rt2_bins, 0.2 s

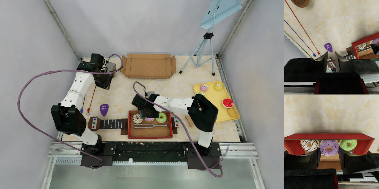R 198 -4 55, 35 -1 -94, 0 -100 1, 60. L 330 256 189, 34 -15 -93, -42 -91 0, 24. Camera -162 0 960, 50 4 -87, 1 -100 -4

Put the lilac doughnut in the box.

0 128 128 124 128 128 128 90 128 128 128 128 128 128 187
